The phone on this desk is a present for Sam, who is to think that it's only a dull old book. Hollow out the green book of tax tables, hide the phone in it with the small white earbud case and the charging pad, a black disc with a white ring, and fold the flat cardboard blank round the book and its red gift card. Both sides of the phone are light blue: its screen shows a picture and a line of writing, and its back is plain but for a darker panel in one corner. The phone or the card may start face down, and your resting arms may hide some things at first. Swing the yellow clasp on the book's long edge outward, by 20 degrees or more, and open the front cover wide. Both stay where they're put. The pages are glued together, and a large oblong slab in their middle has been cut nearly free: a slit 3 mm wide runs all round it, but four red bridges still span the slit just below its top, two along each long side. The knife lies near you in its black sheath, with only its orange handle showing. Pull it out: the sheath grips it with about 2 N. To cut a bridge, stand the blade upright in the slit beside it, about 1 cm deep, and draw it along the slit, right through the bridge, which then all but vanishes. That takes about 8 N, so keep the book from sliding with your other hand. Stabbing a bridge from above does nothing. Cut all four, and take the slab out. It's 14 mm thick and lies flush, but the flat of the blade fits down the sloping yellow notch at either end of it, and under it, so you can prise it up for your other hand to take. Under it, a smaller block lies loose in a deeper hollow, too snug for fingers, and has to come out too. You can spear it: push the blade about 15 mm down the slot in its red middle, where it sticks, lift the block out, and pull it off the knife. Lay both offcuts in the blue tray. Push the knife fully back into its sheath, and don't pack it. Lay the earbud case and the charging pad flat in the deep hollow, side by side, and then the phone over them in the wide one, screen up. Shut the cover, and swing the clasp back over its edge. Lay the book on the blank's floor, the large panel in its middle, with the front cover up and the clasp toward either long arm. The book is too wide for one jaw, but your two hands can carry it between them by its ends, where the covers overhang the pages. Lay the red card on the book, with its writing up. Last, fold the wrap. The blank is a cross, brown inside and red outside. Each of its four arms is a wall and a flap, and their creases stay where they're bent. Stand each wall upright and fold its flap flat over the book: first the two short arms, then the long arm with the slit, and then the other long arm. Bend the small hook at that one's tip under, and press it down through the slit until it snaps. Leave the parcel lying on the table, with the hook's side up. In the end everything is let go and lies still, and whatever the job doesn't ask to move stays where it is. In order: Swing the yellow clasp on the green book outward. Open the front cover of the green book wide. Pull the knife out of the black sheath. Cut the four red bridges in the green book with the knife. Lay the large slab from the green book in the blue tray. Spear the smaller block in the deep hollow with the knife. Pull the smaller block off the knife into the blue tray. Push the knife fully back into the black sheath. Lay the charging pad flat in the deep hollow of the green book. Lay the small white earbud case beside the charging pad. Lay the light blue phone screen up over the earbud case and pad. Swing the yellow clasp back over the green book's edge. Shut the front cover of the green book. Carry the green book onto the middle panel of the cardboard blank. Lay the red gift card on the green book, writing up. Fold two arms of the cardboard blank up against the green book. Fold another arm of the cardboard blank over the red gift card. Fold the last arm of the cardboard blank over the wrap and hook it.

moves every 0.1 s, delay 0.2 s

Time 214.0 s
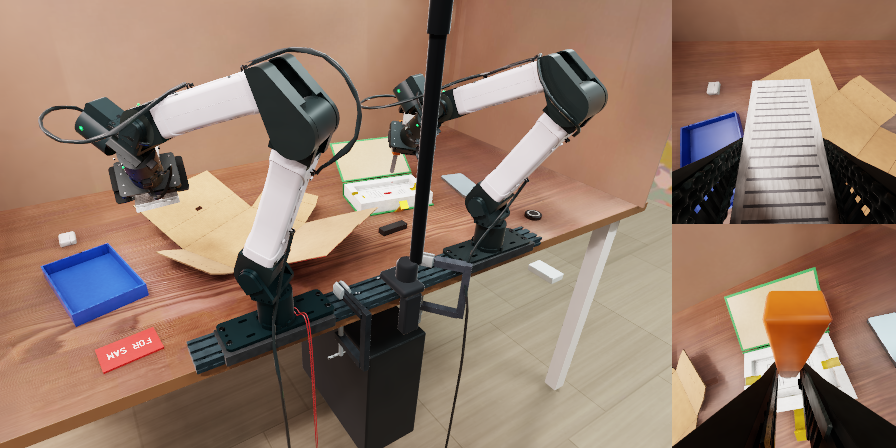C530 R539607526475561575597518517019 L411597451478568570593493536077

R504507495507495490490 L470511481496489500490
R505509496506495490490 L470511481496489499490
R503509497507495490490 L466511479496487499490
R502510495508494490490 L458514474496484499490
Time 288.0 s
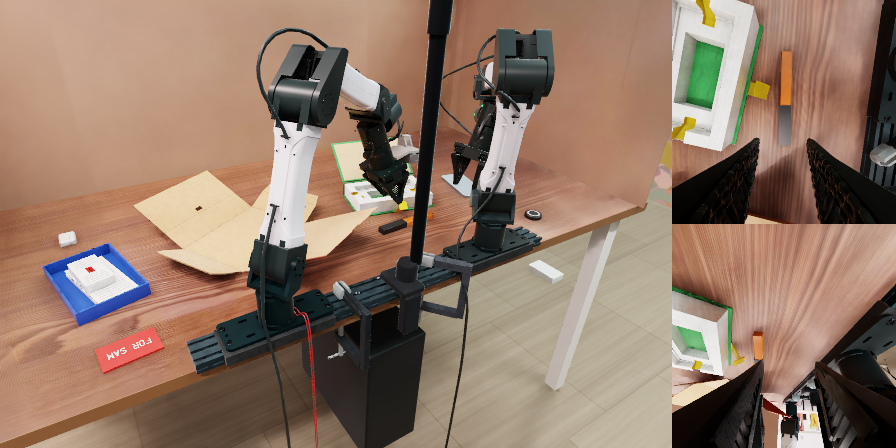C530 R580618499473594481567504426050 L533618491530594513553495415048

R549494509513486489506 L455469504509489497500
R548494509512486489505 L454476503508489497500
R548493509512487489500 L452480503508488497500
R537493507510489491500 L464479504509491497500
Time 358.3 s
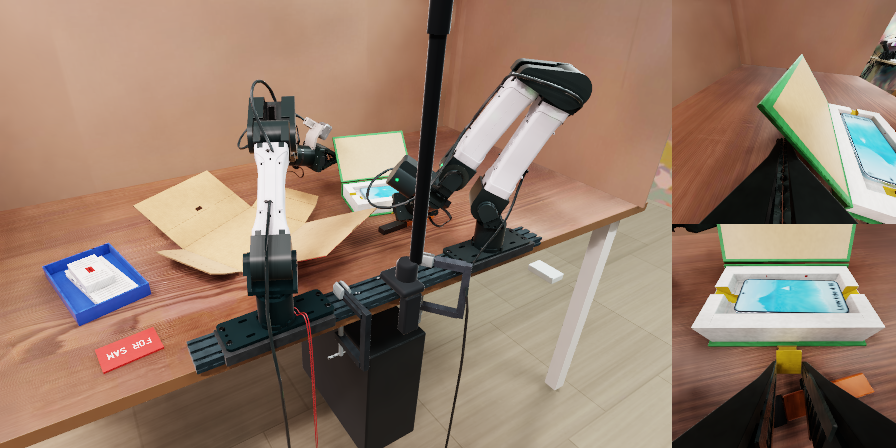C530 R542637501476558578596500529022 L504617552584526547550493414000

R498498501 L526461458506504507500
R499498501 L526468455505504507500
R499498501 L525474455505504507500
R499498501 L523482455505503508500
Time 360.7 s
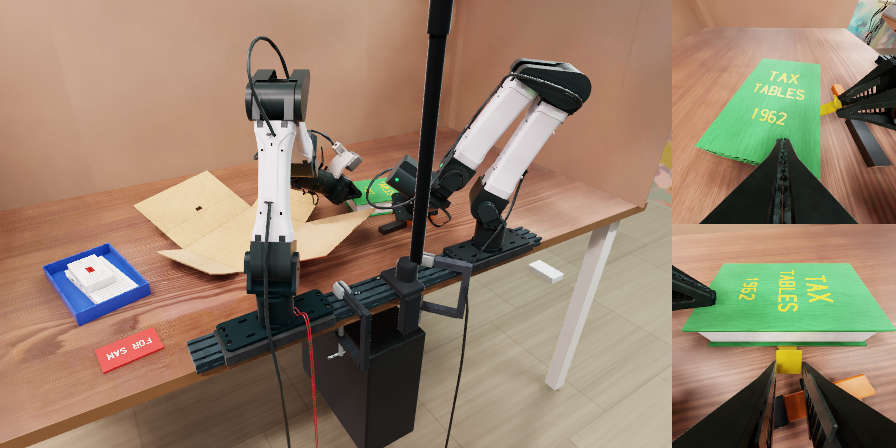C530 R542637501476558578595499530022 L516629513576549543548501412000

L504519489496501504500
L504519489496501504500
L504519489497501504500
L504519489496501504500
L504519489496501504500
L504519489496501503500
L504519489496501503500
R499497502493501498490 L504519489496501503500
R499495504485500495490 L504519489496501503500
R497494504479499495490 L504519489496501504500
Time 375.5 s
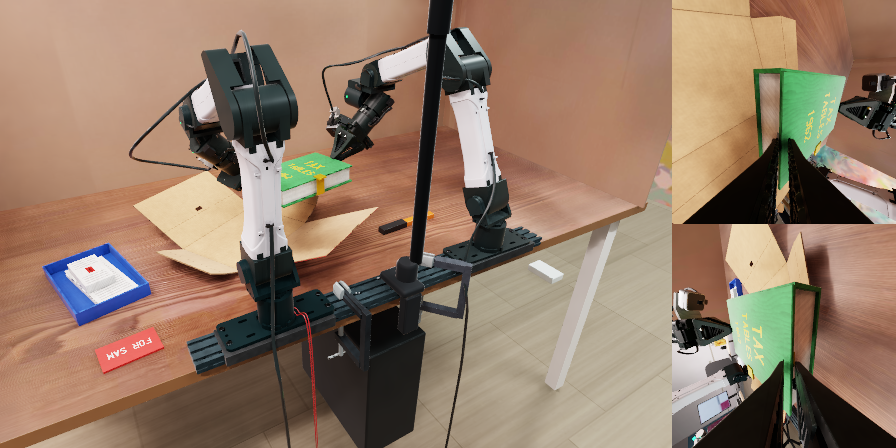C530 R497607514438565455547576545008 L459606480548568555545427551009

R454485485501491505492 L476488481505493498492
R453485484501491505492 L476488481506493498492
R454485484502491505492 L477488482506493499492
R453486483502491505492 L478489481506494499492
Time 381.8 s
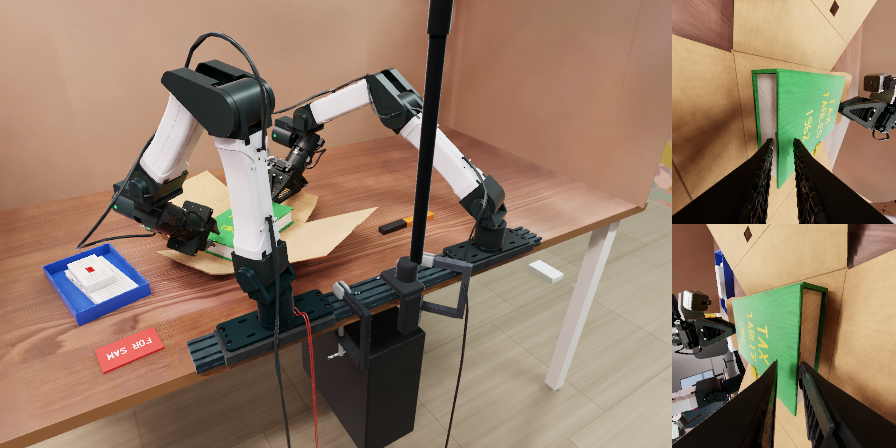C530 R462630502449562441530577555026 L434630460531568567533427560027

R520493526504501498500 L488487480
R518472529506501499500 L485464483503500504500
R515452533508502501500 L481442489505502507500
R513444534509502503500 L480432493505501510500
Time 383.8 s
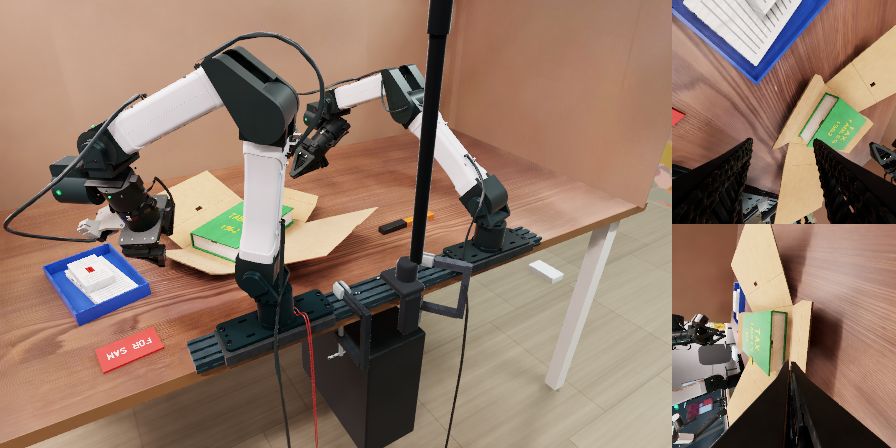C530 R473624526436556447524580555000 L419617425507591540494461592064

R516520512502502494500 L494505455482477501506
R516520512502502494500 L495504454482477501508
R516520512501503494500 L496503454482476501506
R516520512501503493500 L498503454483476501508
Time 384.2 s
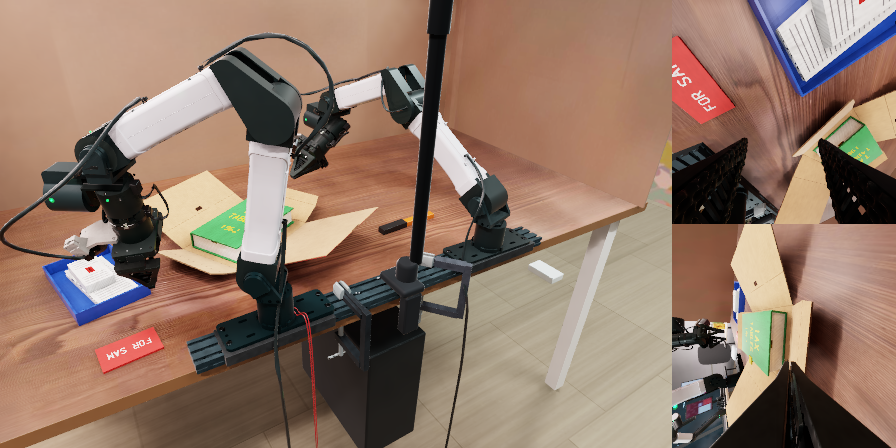C530 R473624526436556447524580556000 L417620413500597525474476594075

R516520512501503493500 L500501454483476502506
R516520512501503493500 L500500466487483502500
R516520512501503493500 L502501469488484501506
R516520512501503493500 L502502471489485501506
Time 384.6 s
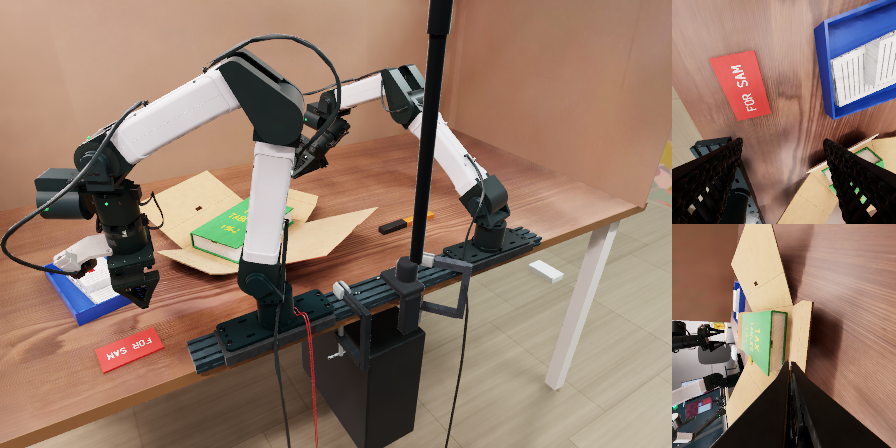C530 R473624526436556447524580556000 L417621402496599510455489589083

R514519510502502494500 L503502472490486501500
R510515506502501495500 L502505479492490501500
R505509501501500497500 L501507485494493502500
R503505500 L502508489495495501500
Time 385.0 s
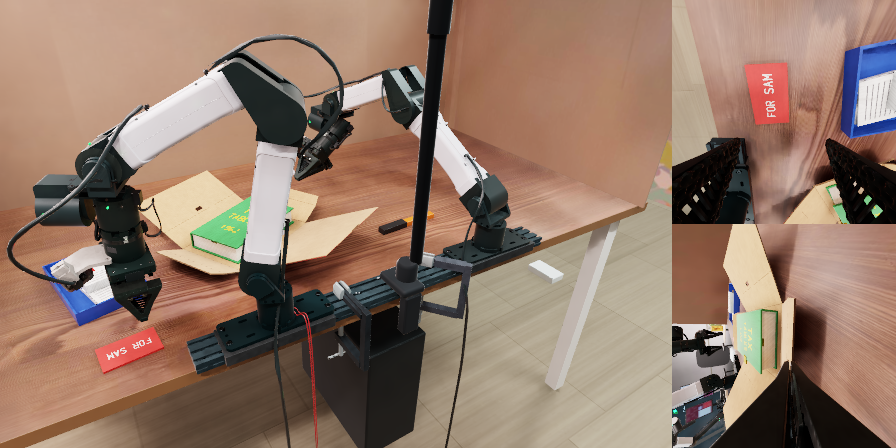C530 R476627528437559449528578555000 L417623396496600502445496584088

R503504500 L502507490496495500500
R502504500 L501506490497496500500
R502504500 L501507491497496500500
R502504500 L502509491497496500500
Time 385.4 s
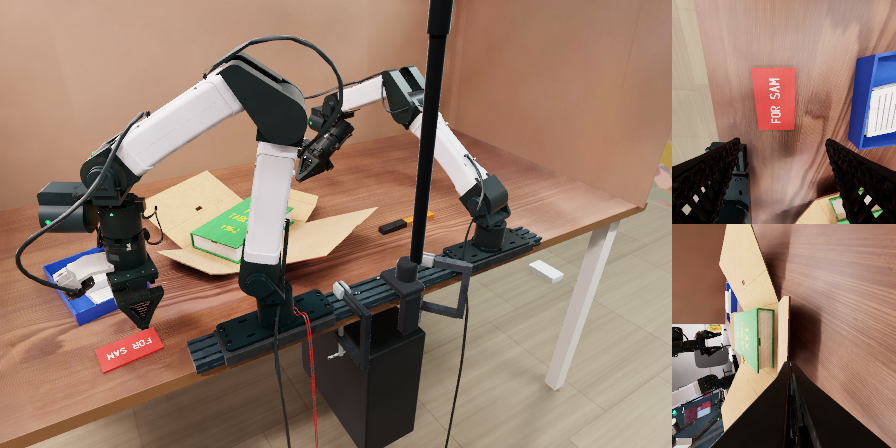C530 R477628528437559449528578555000 L417626395494600499443497582088

R502503500 L503508492498496499500
R502503500 L503505493498497498500
R502503500 L502503493498497499500
R502503500 L502502493498497499500
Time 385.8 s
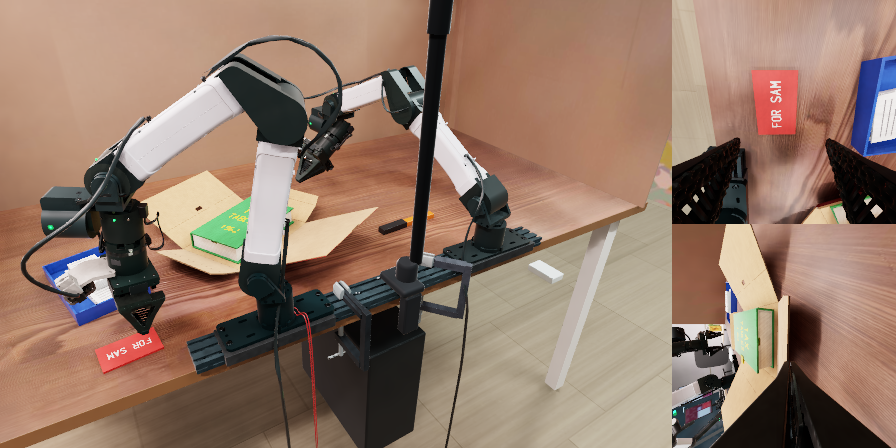C530 R477628528437559449528578555000 L417628394493600499443497582088

R502503500 L502502493498497499500
R502503500 L502501493498498499500
R501502500 L502502493498498499500
R501502500 L502501493498498499500
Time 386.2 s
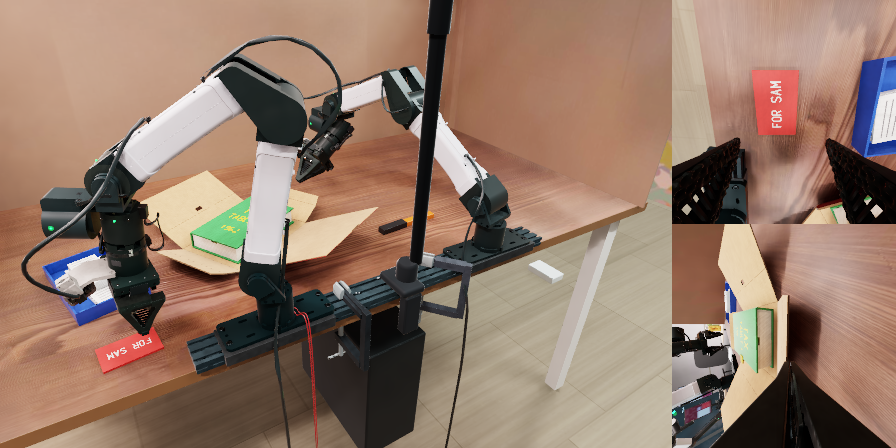C530 R477628529438559449529578556000 L417628394493600499442497582088

L502501493498498499500
L502501493498498499500
L502501493498498499500
L502501493498498499500
L502501495
L502501497
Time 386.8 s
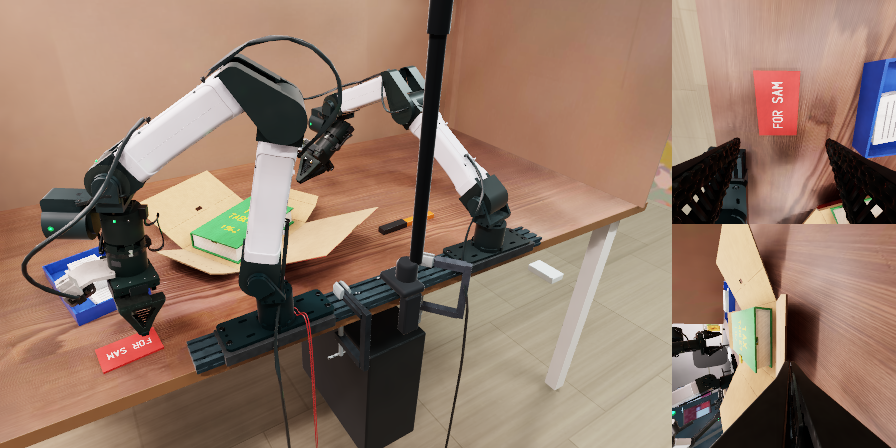C530 R477629528438560449529578556000 L417628393493600498441498581088

L501501498
hold
hold
hold
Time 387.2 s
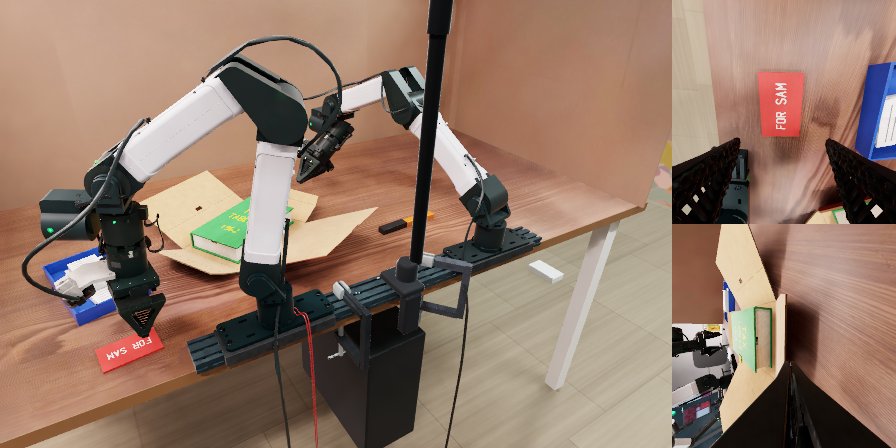C530 R477629528438560449529578556000 L417628392494600497441499581088

hold
L501512498
L500521497500500498500
L502525497500501497500
L503516498500502497500
L502512499
L499512499
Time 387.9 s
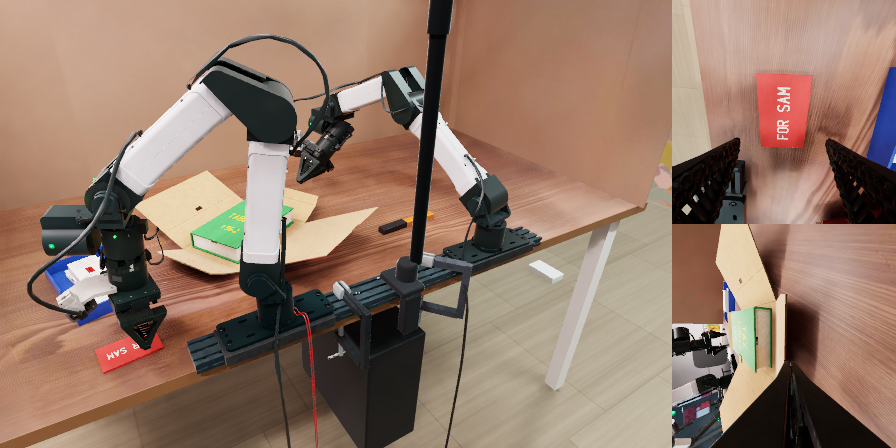C530 R477629528438560449529578556000 L417635391496600497440500580088

L500513499
L502510499
L501508500
L500508500
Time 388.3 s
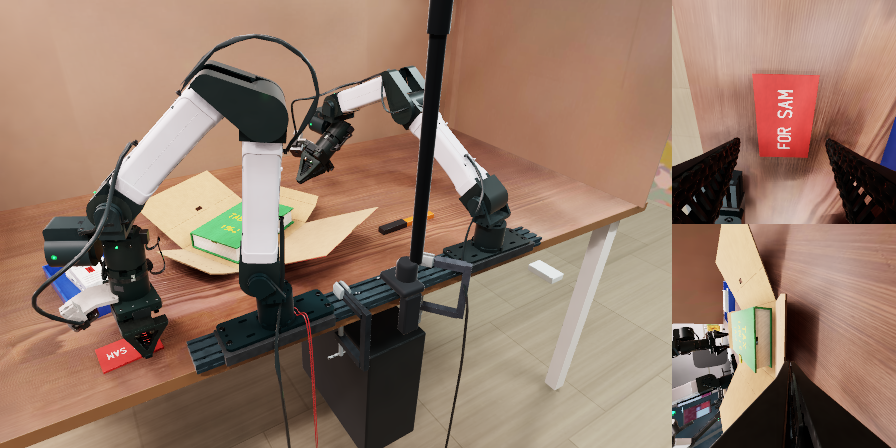C530 R477629528438560449529578556000 L417639391496600497441500581088

L500509500
L501509500
L501507500
L501505500
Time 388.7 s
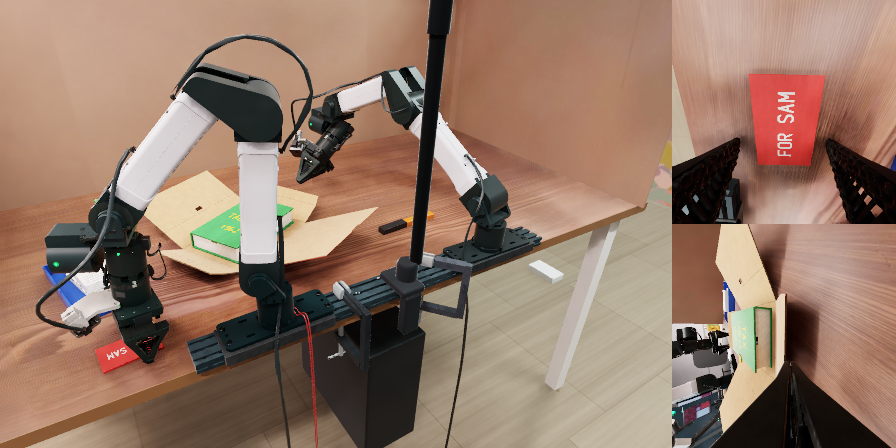C530 R477629528438560449529578556000 L417641391496600497441500581088

L501505501
L501505500
L501505500
L501505501
L501505501
L501505500
L501505500
L501505501500501499460
L501505501500501499460
L504505501500501499460
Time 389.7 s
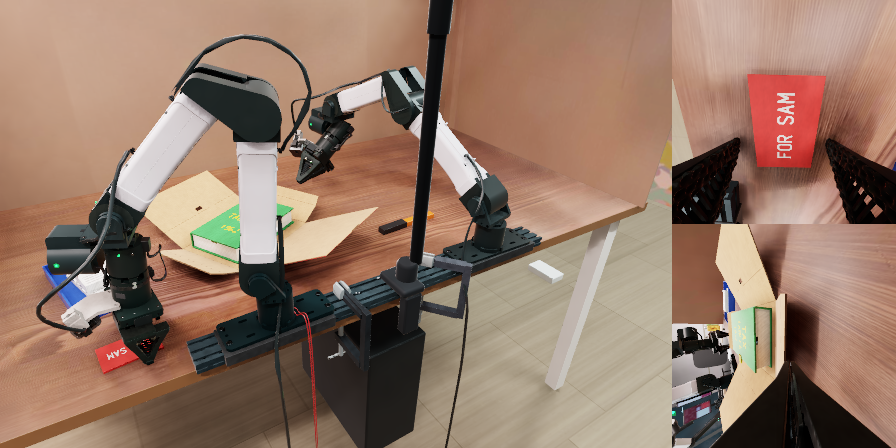C530 R477629528438560449529578556000 L416641391495600496441500581068

L504505502501501498460
L504505502501501498460
L504505502501501498460
L504490502
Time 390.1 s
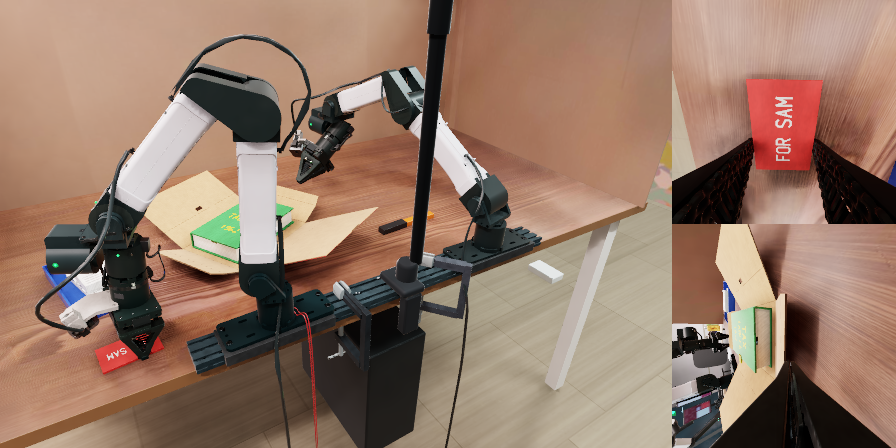C530 R477629528438560449529578556000 L416641390494600496441500581059

L504476502
L502457505500502500490
L493442507500503506490
L488448518499505510490
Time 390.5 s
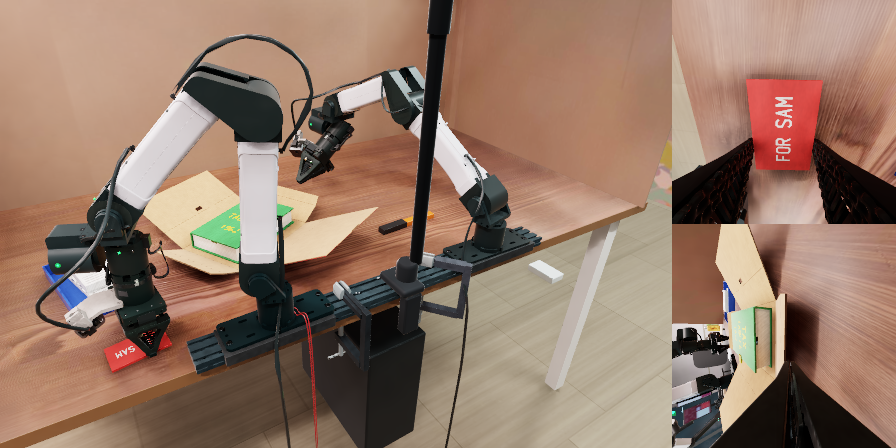C530 R477629528438560449529578556000 L422638391504600497441504581059

L493462531500508509490
L500476534500507506490
L503480536500506505490
L504482538501506505490
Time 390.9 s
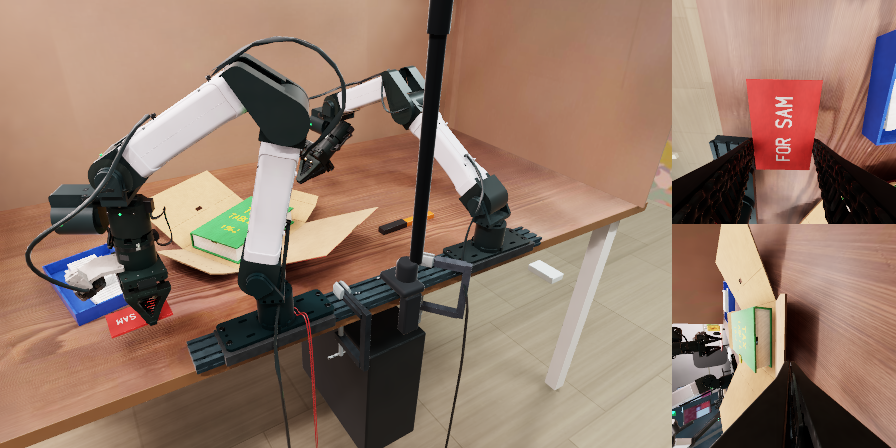C530 R477629528438560449529578556000 L422626399499600497448502586059

L506483541501506505490
L502485529501502505490
L502486529501502505490
L504485534501503505490
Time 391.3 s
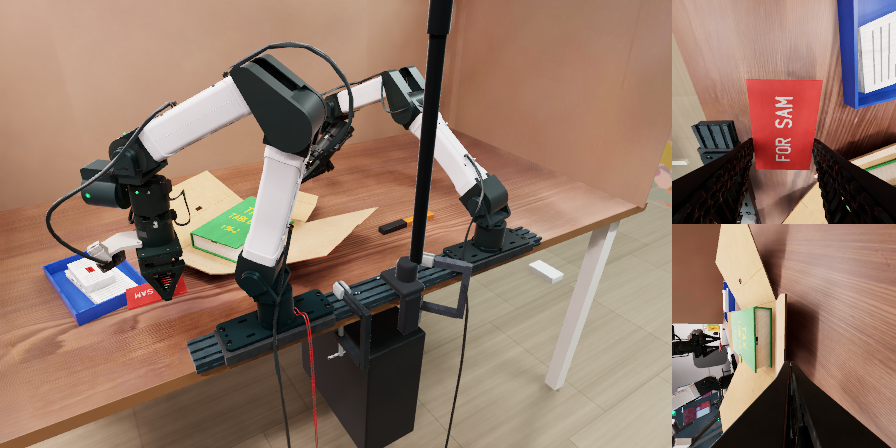C530 R477629528438560449529578556000 L426624410499600497457502590059

L507483542502506505490
L502484530502502505490
L502484531503502505490
L505484535502504504490
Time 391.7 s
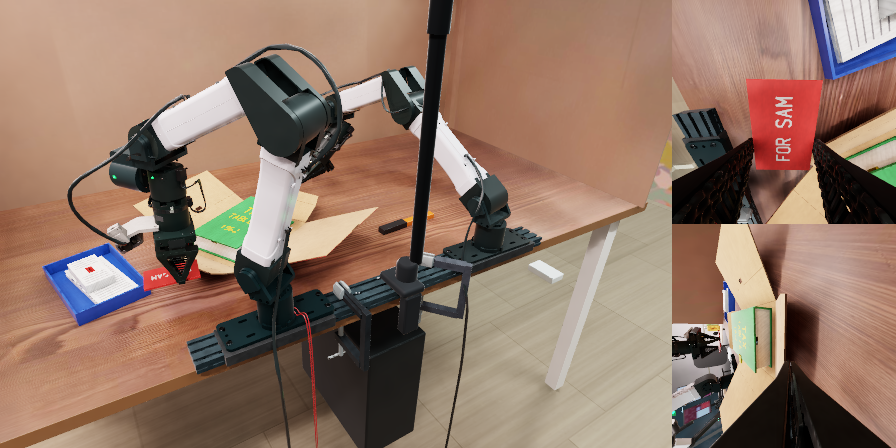C530 R477629528438560449529578556000 L429622421498600496464503593059

L508484543502506504490
L504487531502503503490
L505488531502502502490
L508487536502504502490
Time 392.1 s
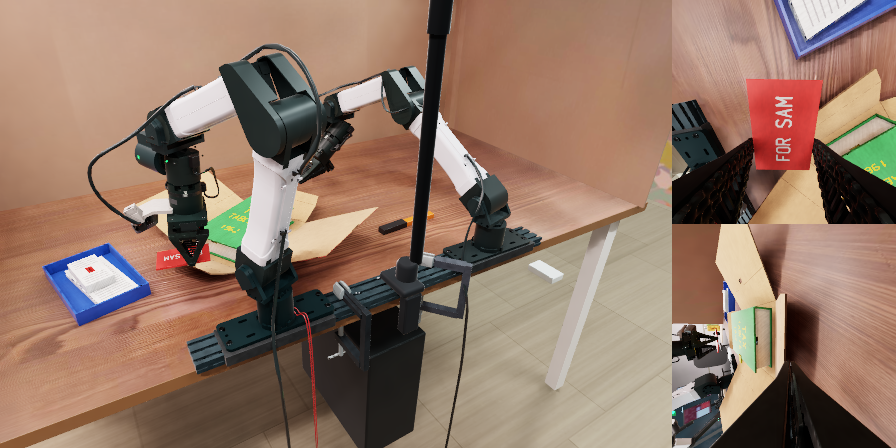C530 R477629528438560449529578556000 L432620431496600497471501596059

L511486545502506502490
L507488531502503502490
L507488531502503502490
L509488536502505502490
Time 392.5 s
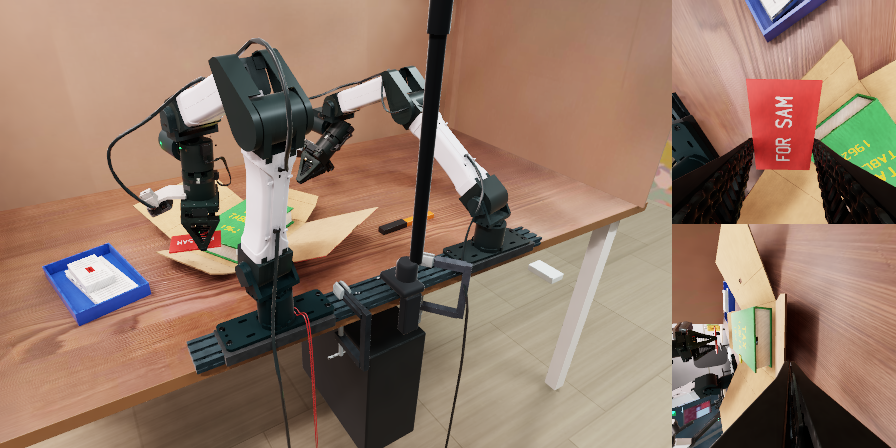C530 R477629528438560449529578556000 L435618442495600498478501598059

L511487545502507502490
L508489532502504501490
L508488532502504501490
L511487536502506501490
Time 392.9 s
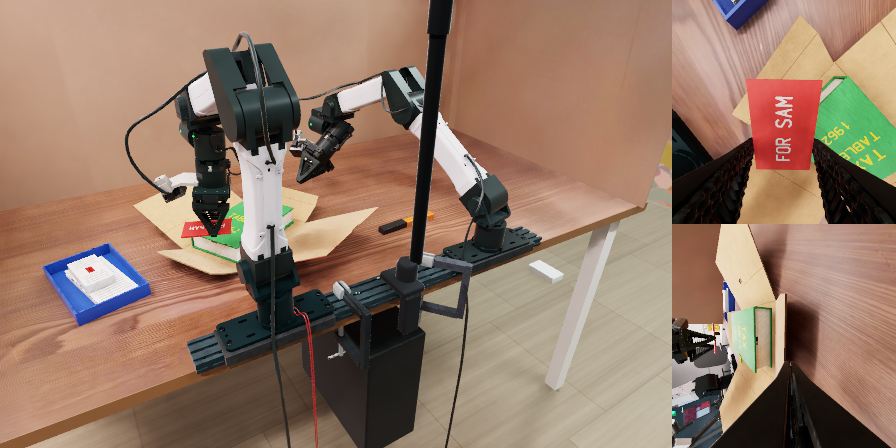C530 R477629528438560449529578556000 L439617452495600498485501599059

L514487546502508502490
L515489546502508501490
L514490544502507501490
L512491538502506501490
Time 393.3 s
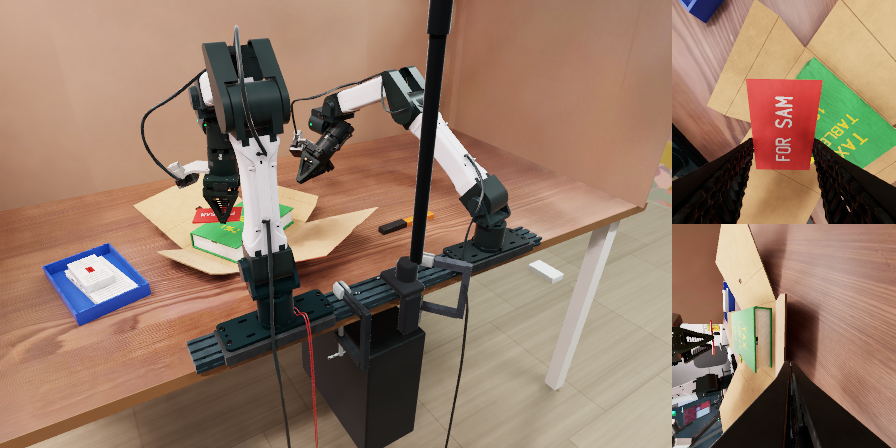C530 R477629528438560449529578556000 L442615464494600499493501600059

L510499528502505501490
L507506520502503501490
L505508514
L504509510
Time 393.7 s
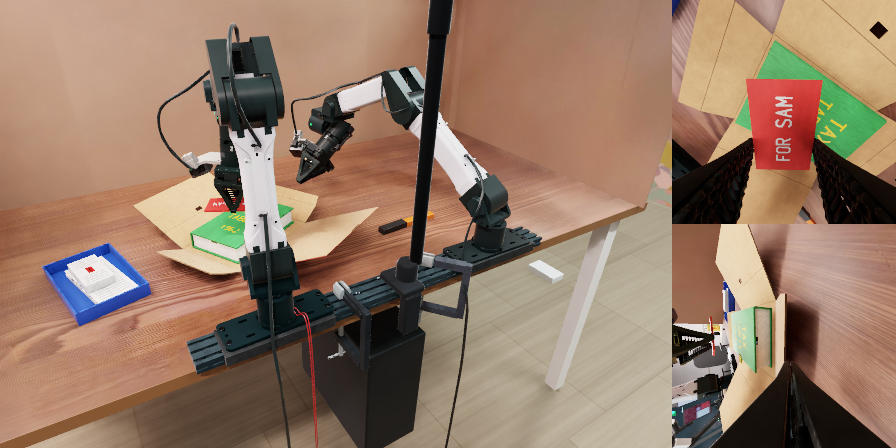C530 R477629528438560449529578556000 L445616473494600499499501600059

L504510506
L505511502
L505512501
L505511501
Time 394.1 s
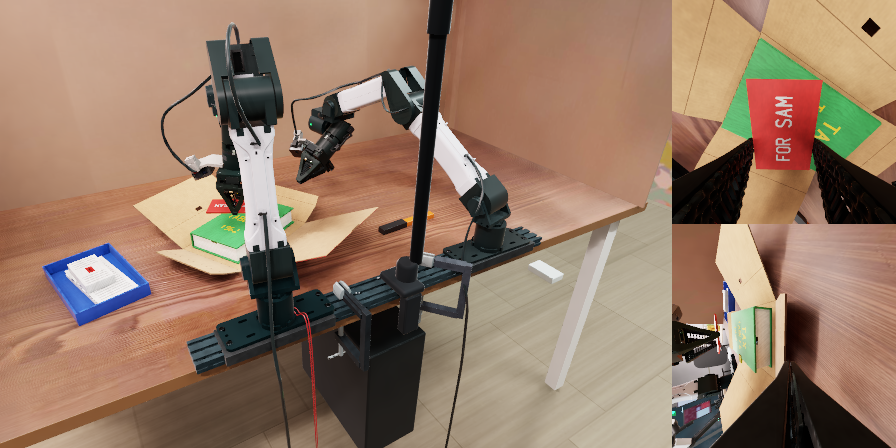C530 R477629528438560449529578556000 L445619475494600501499499600059

L505510501
L505510501
L505507501
L505504501
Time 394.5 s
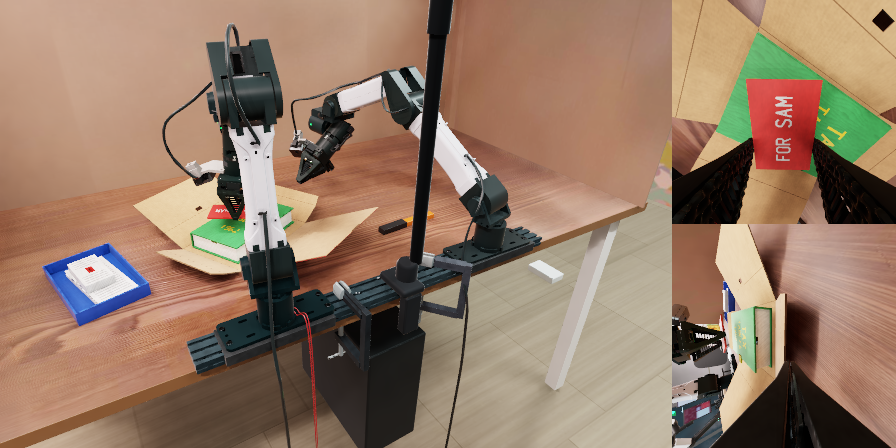C530 R477629528438560449529578556000 L445622475494600501499499600059

L505502501
L505502501
L505502501
L505502502
L504501502
L504501502
L504501502
L504501502
L504501502
L504501502
L503501501
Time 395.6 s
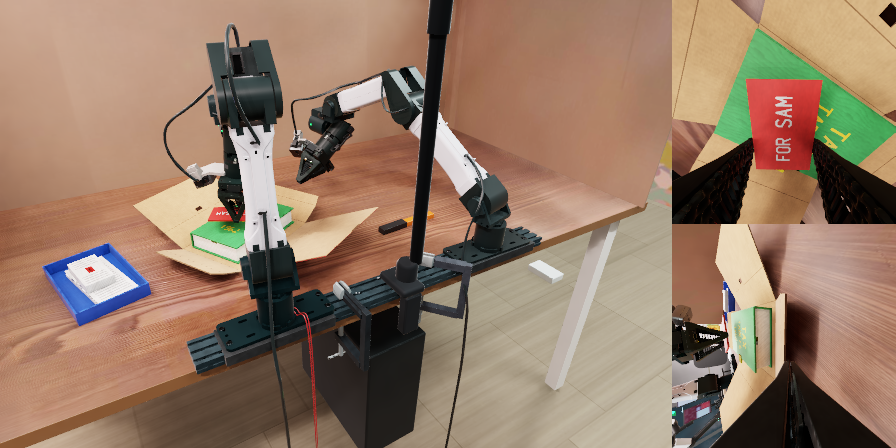C530 R477629528438560449529578556000 L445623475494600501499499600059

hold
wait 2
L499506500499501501490
L498511500
L498510498498502501490
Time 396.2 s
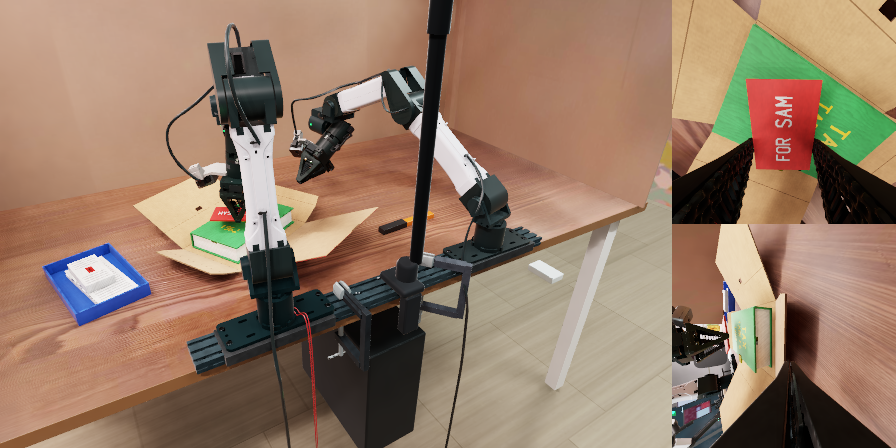C530 R477629528438560449529578556000 L446623476493600501500499600059

L499510497
L499508499
L499509499
L500509499
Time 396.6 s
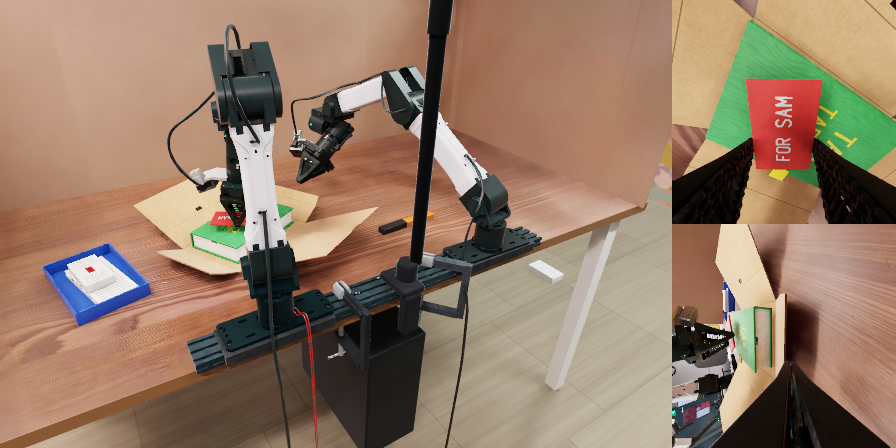C530 R477629528438560449529578556000 L445627475492600500500500600059

L500509498
L500509498
L500507498
L500504499
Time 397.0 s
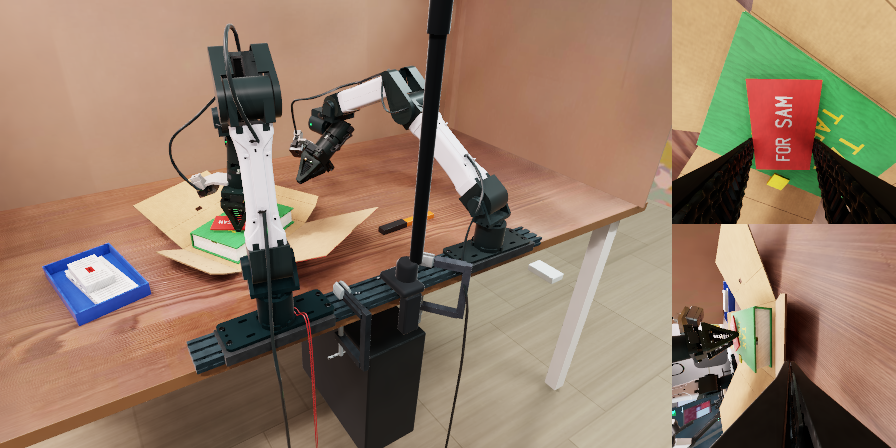C530 R477629528438560449529578556000 L445630475492600500500500600059

L500503499
L500503499
L500503499
L500503499
L500503499
L500503499
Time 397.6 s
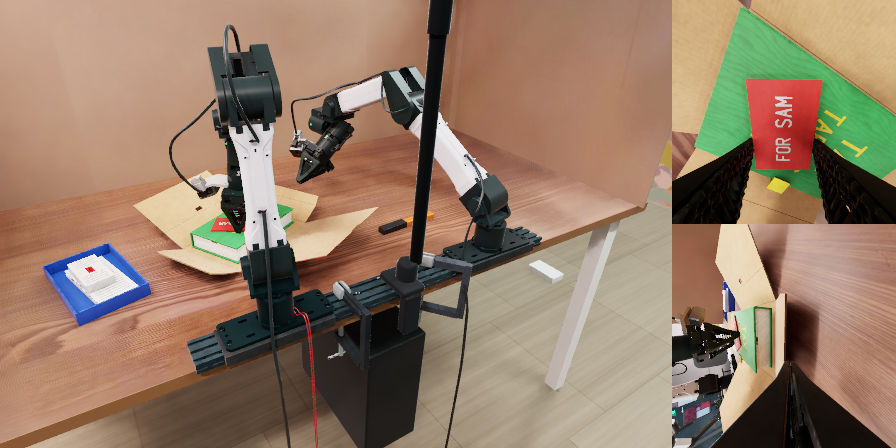C530 R477629528438560449529578556000 L445630475492600500500500600059

L500503499
L500503499499500500530
L500503499499500500530
L500503499499500500524
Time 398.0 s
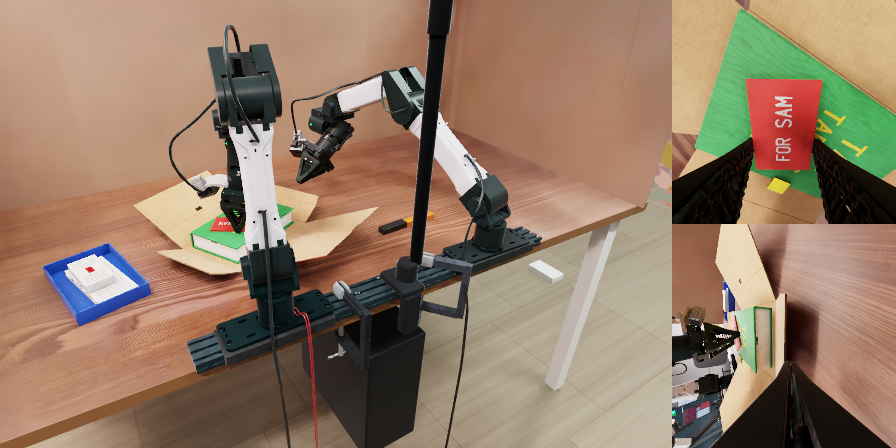C530 R477629528438560449529578556000 L445630475492600500501500600063

L501503500
L502503499
L502503500
L502492499
L502481499
L500466499502501499500
L497452502505501499500
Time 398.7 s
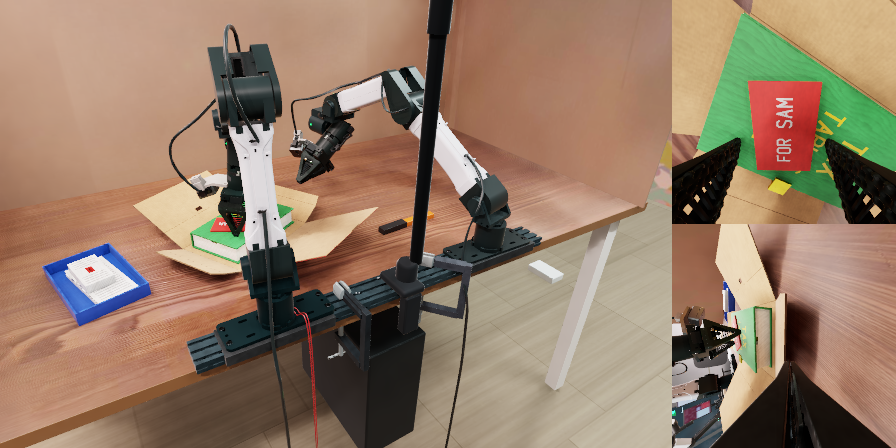C530 R477629528438560449529578556000 L446629474492600497501503600087

L489453499514504499488
L482459492520507499488
L478473478522510497482
L479486469521513495487
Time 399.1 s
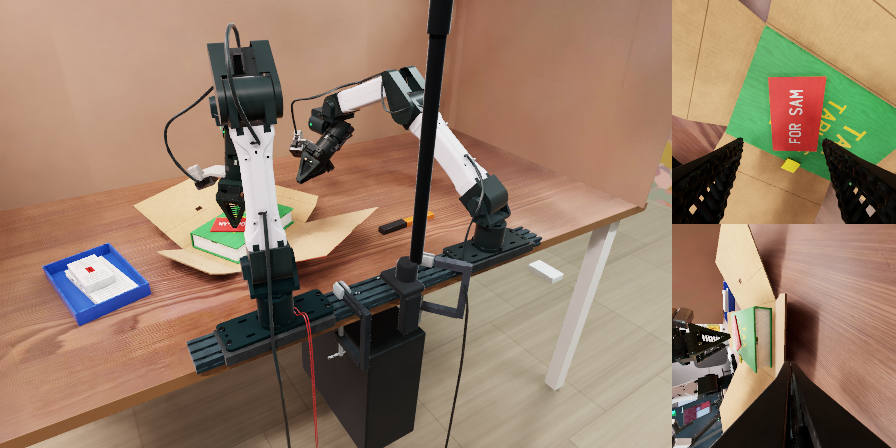C530 R477629528438560449529578556000 L443620471493600503504497600076

L482492466520516494481
L484491468522518495487
L485491471523520496481
L485490474524521496487
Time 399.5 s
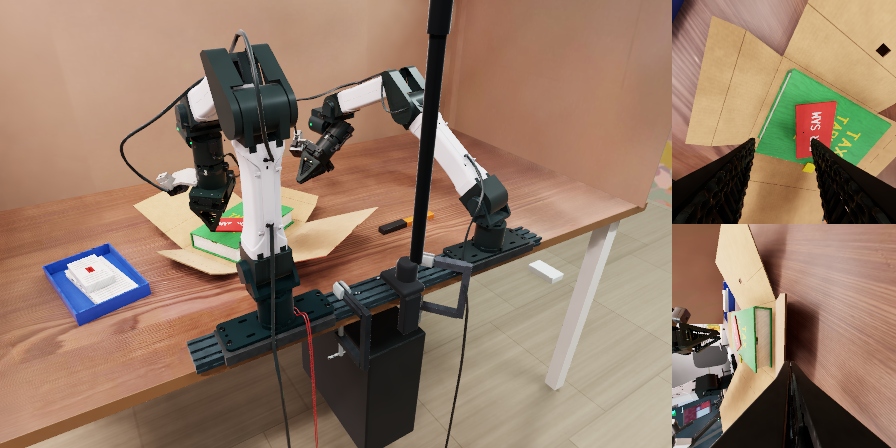C530 R477629528438560449529578556000 L434620458498598521510480597051

L486490475525522497481
L486489477527522498487
L486488477528523499481
L486490477528523499487
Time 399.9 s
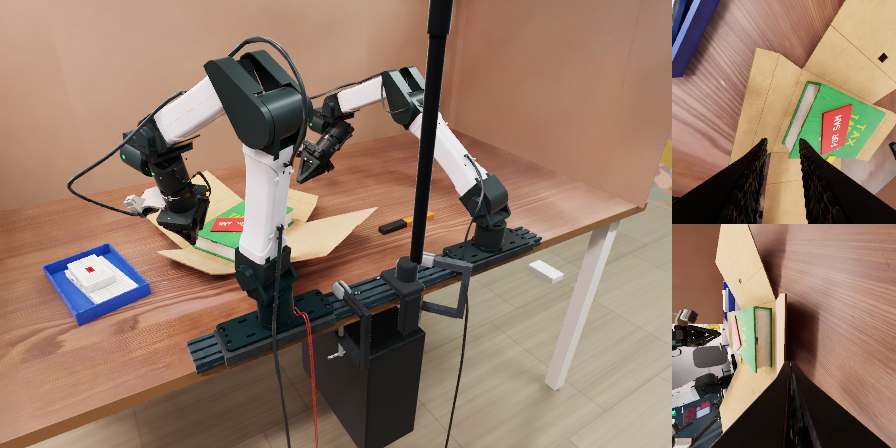C530 R477629528438560449529578556000 L426621445507592539519461590026

L483491481528522501481
L477487487528519506487
L477484495523514509500
L482490500518510510500
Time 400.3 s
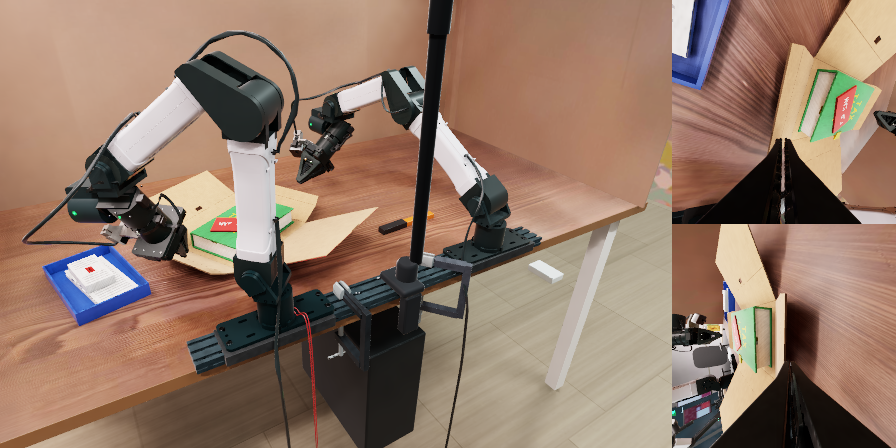C530 R477629528438560449529578556000 L424624434525581554525441577000

L485495503514506509500
L487498502511503507500
L488499503508501505500
L491499503507500504500
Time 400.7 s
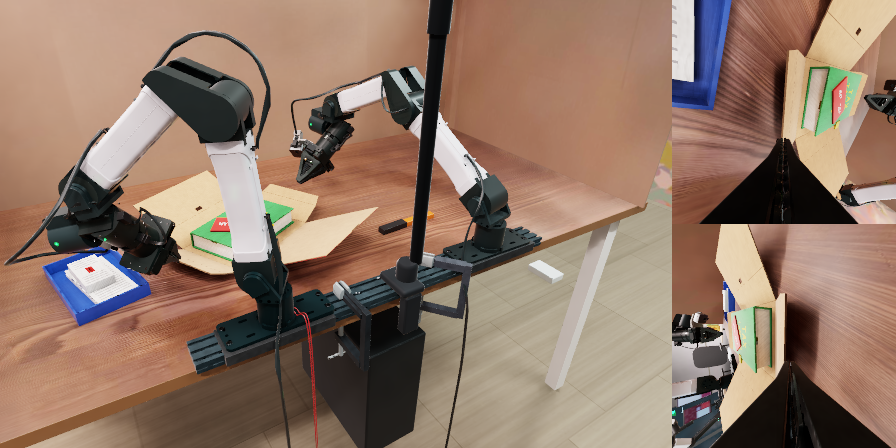C530 R477629528438560449529578556000 L422626433527575560534434567000

L493499503506499503500
L494499503506498502500
L496500503505498502500
L496501503505498501500
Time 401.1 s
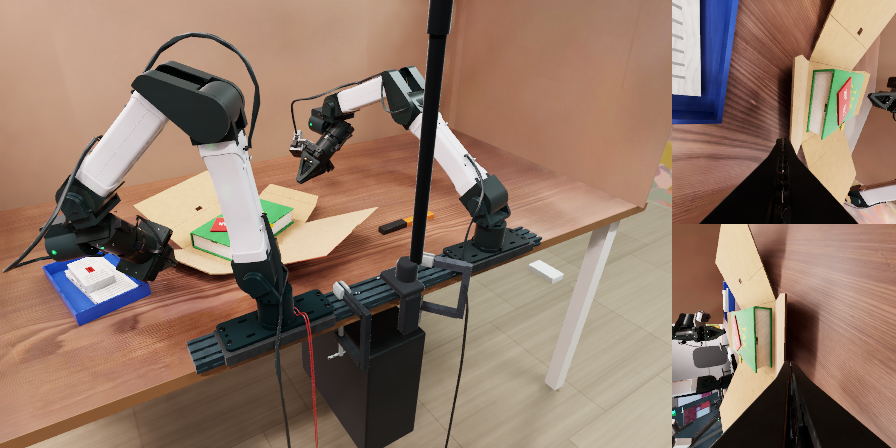C530 R477629528438560449529578556000 L421628433526575561537434565000

L497498503505498501500
L497496503505498501500
L496493503505498501500
L496492503505497501500
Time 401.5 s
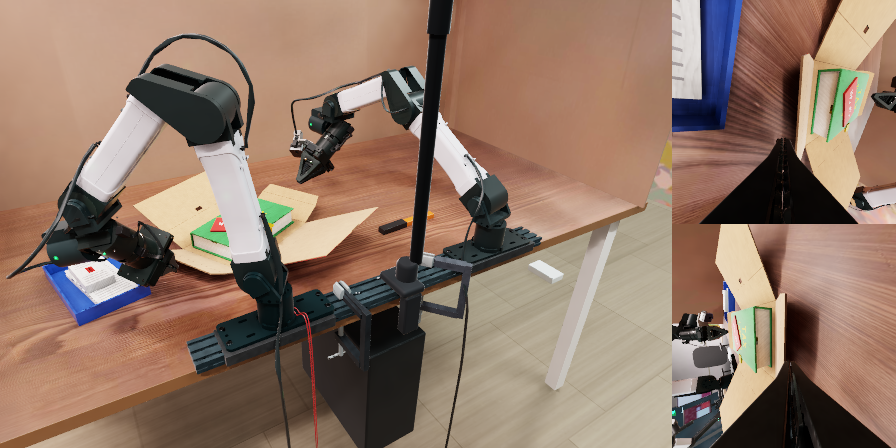C530 R477629528438560449529578556000 L421631433526575561538434565000

L495492503505497501500
L496492503505497501500
L495492503505497501500
L495492503505497501500
L495492503505497501500
L495492503505497501500
L495492503505497501500
L496493503504498501500
L497494502503499501500
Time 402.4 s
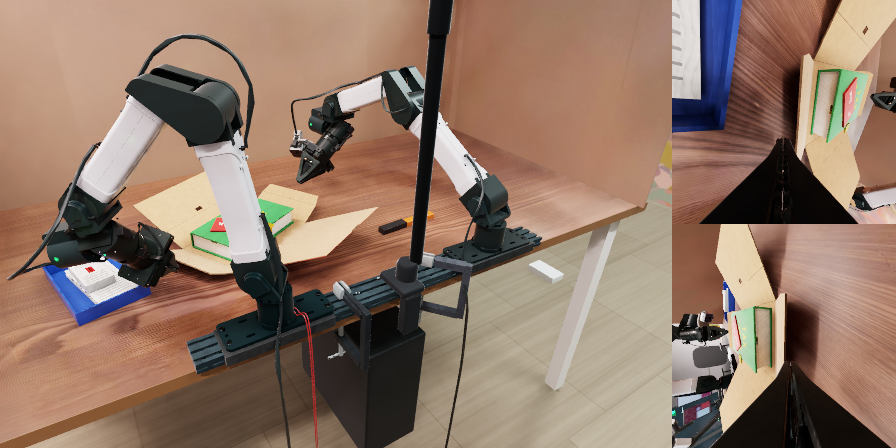C530 R477629528438560449529578556000 L421630433526574562537433564000

L497495501
L497496501
L497496501
L497497500
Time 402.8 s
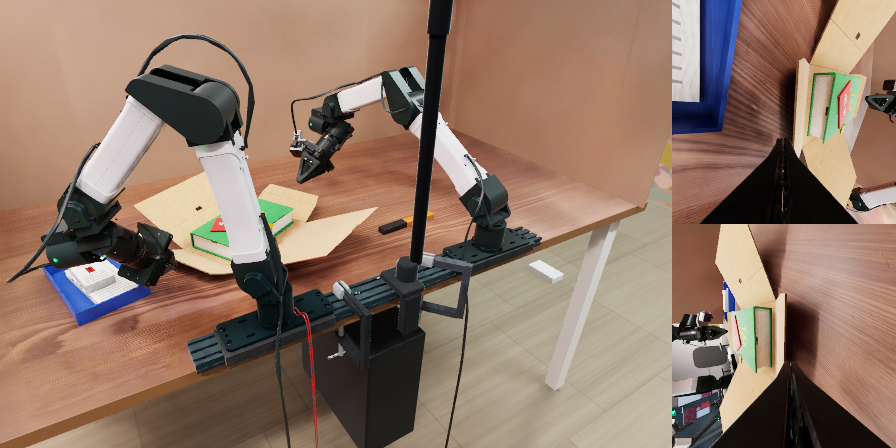C530 R477629528438560449529578556000 L420630434525573564536432563000

L497497500
L497497500
L497497500
L497497500
L497497500
L497497500
L497497500
L497497500
L497497500
R499510497 L499506504
R498519495500500499500 L502515508
R496522489 L508518513501499499500
